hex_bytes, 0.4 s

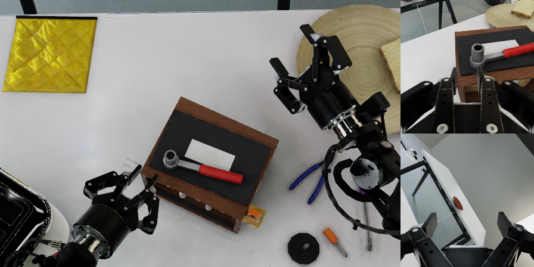R 150 929 493, -51 -1 86, 49 -83 27, 87. L -95 1000 272, 43 48 76, 85 4 -52, 30. Camera 1175, 0 94 33, 100 0 0

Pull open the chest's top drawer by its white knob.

80080080080080080000066E93182976E817805A7B
